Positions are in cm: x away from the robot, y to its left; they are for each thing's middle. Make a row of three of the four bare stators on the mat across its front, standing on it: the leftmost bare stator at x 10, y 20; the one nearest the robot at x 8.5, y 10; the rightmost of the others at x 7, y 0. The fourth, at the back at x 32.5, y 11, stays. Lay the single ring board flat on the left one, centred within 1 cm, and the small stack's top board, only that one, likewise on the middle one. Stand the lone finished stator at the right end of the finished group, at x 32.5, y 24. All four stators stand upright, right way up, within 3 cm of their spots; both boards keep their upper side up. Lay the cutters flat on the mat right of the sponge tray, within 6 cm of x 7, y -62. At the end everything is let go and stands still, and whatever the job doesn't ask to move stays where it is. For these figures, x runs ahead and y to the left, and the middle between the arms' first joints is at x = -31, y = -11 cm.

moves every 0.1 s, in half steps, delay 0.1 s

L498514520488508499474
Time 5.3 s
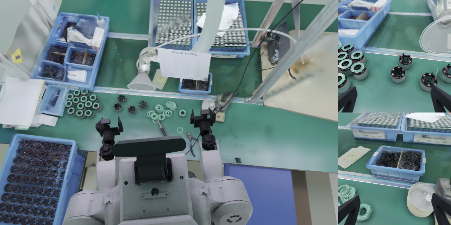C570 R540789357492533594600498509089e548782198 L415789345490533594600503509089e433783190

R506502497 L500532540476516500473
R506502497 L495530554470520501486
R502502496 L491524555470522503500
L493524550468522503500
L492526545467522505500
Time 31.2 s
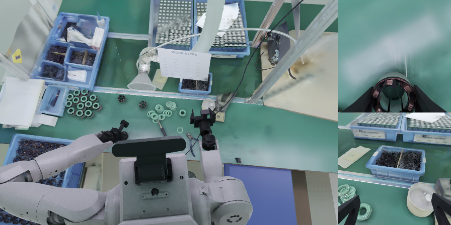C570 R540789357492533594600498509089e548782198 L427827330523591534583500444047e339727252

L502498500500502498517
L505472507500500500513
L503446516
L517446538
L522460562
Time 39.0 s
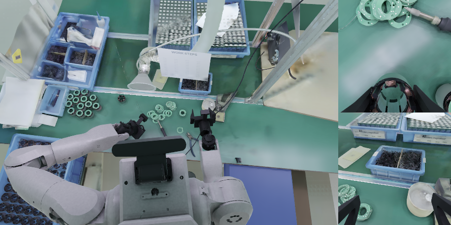C570 R540789357492533594600498509089e548782198 L453819333529591529572500430046e348733270

L503506466500502498490
L503508486e500514480
L502514498e503518484
L503520494
L505524486
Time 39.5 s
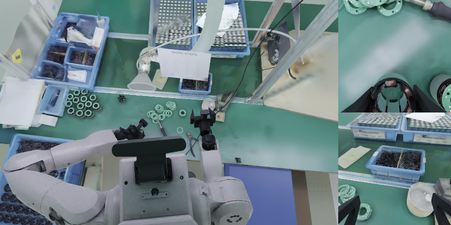C570 R540789357492533594600498509089e548782198 L452823329529591530571500430046e347735266

L504514496
L510508501
L510506503
L508506501
L508506499
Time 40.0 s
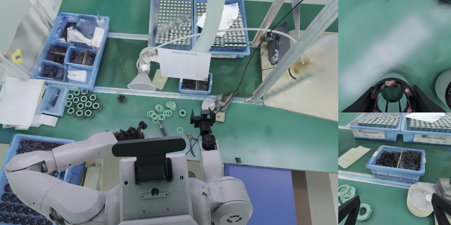C570 R540789357492533594600498509089e548782198 L452827329528591530571501430046e348736265

L508504501e503512492
L508500501e503510490
L506500497
L507500495
L506496499
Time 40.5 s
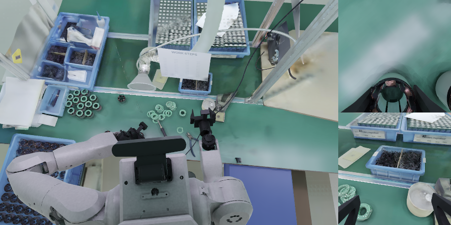C570 R540789357492533594600498509089e548782198 L452828328529591529571500430046e348738264

L506496501
L506496501
L506496501
L504496500
hold
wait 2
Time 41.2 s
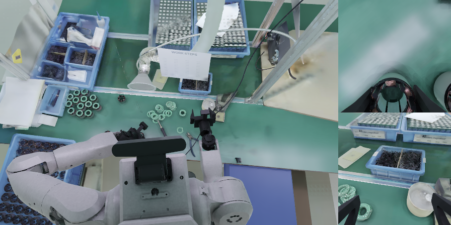C570 R540789357492533594600498509089e548782198 L453828328529591529571500430046e348738264

L500500500500500500517
L500500500500500500517
L500472500500500500514
L498448498
L503420490498500502500
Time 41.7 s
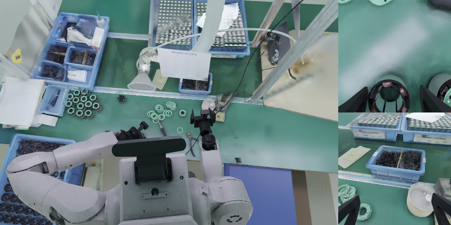C570 R540789357492533594600498509089e548782198 L456822328531590529571498429062e348737265

L501410486497500506500
L518446461495500506500
L531484449496500504500
L531508445494500503500e511510513
L527516448492502503500e510506517
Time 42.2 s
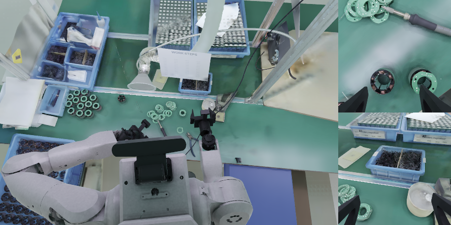C570 R540789357492533594600498509089e548782198 L459810321527592528572500430062e347735265

L521510470
L512506497
L509516489
L507518485
L506518482498500504500
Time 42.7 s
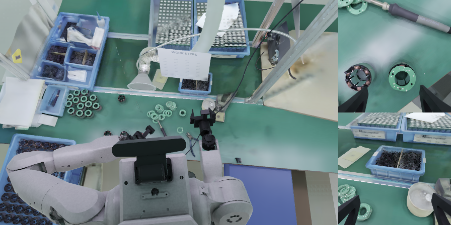C570 R540789357492533594600498509089e548782198 L464811316527592526571499430062e349737267

L505518484
L505516486
L503518484
L499516486
L499512492
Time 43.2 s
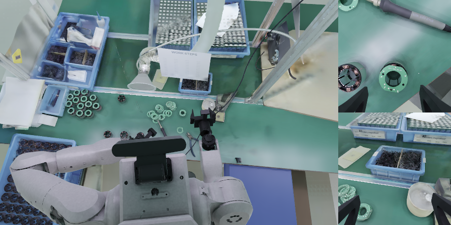C570 R540789357492533594600498509089e548782198 L465814313527593526571499429062e350739267

L498508498
L496508498
L496508498
L494508497
L496506498
L498504498
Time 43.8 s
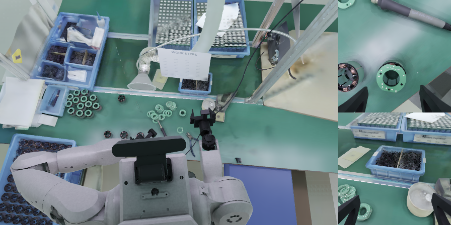C570 R540789357492533594600498509089e548782198 L465814313526593526571499430062e351740267

hold
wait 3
L501518508
L503536514
L503530512
L506524505
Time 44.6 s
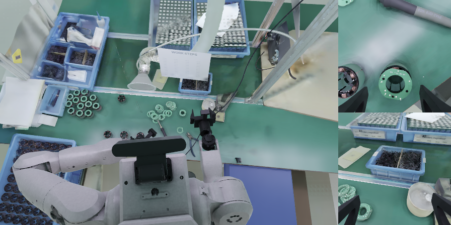C570 R540789357492533594600498509089e548782198 L464820315525593526571501430062e352741268

L506522503
L508524499
L504522498
L504516500
L504514502
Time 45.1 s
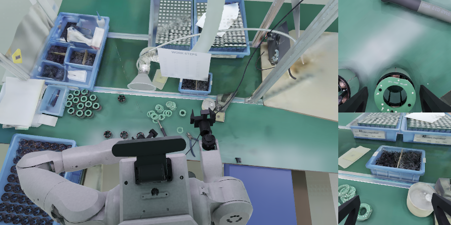C570 R540789357492533594600498509089e548782198 L466825315525593526571500430062e353743268

L504514502
L504514500
L504512498e505512492
L504506498e503510490
L503504494
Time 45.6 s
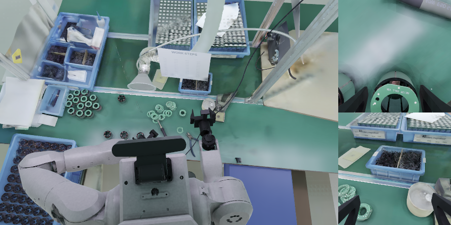C570 R540789357492533594600498509089e548782198 L466828315525593526571500430062e354745268

hold
hold
L502498504
L502498504
L502498502
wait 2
L500498500500500500470
L500498500500500500470
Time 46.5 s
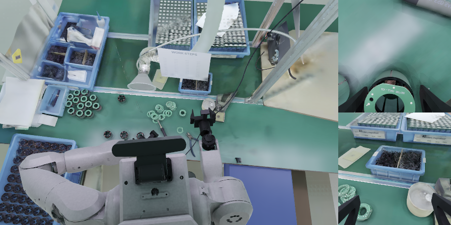C570 R540789357492533594600498509089e548782198 L466828315526593525571499430050e354745267

L500500500500500500483
L500502498498500500488
L500500498498500500488
L500500498498500500488
hold
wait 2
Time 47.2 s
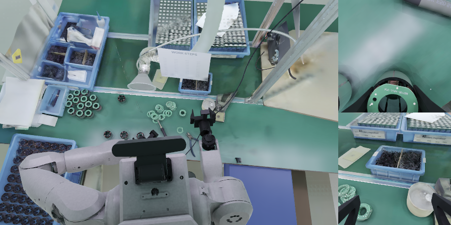C570 R540789357492533594600498509089e548782198 L466828315525593525571500430046e354745267

hold
L500470500
L502442500
L493410515504504498490
L479394532506504499490
L451430554508504501490
L442468563506504501490
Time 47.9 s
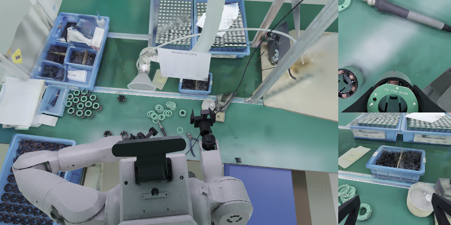C570 R540789357492533594600498509089e548782198 L465811317529593522568496426046e350738268

L434492564506502505490e471446507
L432500564506502505490e475448508
L435496568506506503490
L437492575508504501490
L437494575508504503490
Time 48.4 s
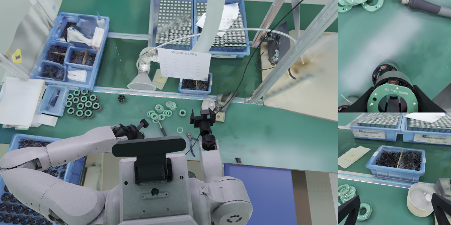C570 R540789357492533594600498509089e548782198 L451812329529594520563497423046e345728269

L438498567504504502490
L438498567504504500490
L438498567506506501490
L435496568508506503490
L437496569506506503490e494492495
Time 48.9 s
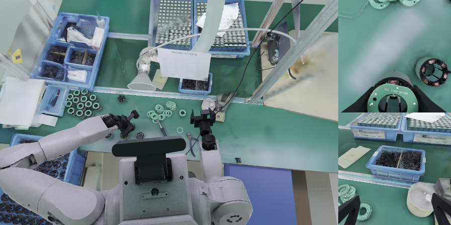C570 R540789357492533594600498509089e548782198 L437814342530594518558497419046e342722270

L440496567506506501490e497498494
L440500563506504501490
L437510550502506502490
L436504558504506502490
L439494571506506501490
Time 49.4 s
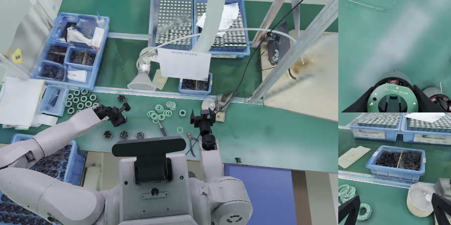C570 R540789357492533594600498509089e548782198 L424816354531594515553496415046e342720271

L441490575506506501490e505506509
L441494569506506503490e507512507
L448504560506506501490
L448516543500508500490
L445506553502508500490
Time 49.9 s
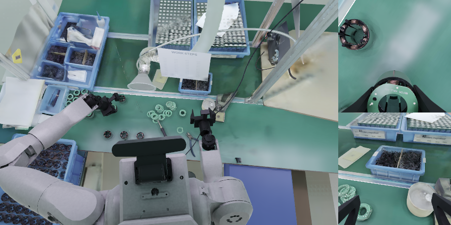C570 R540789357492533594600498509089e548782198 L409816367532594514548497412046e344720274

L445494569506506501490
L445486577508504501490e516512524
L448502564504504500490e520520522
L457518550504504500490
L465534529
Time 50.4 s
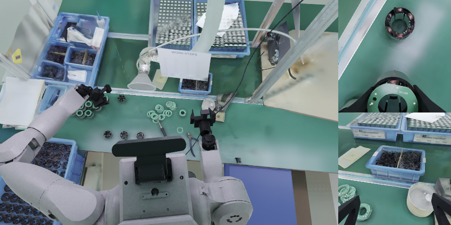C570 R540789357492533594600498509089e548782198 L397815383533593516545500411046e346721279

L476524522500504502490
L490520517
L497518516
L499516514
L497516508
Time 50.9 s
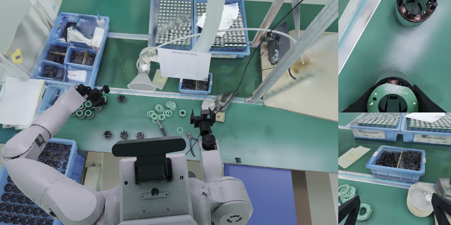C570 R540789357492533594600498509089e548782198 L393823385533593513543497410046e350725283

L495516508
L495514508e506516499
L497512508e506516499
L501508506
L500508502
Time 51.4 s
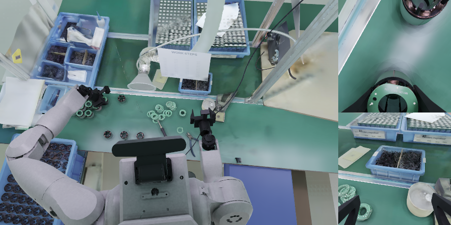C570 R540789357492533594600498509089e548782198 L392827385533594514543498410046e352727283

L500506504
L497500508
L499498506
L499496508
L497496506
L497496506
L497496506
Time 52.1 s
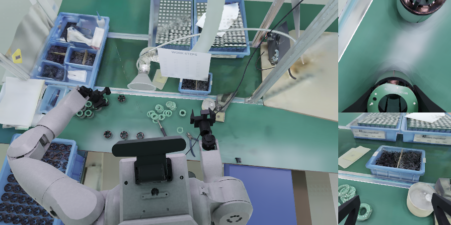C570 R540789357492533594600498509089e548782198 L393828385533593513543498410046e352728283

L497498506
L497498506
L500498504
hold
hold
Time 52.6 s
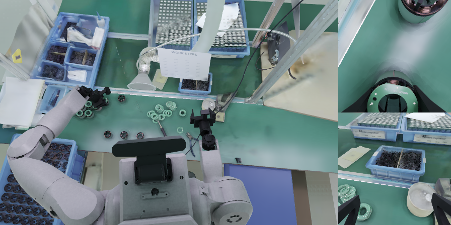C570 R540789357492533594600498509089e548782198 L392828385533593514543498410046e352728283

L500500500500500500514
L500498500500500500511
L500474500500500500508
L498452496
L491424491
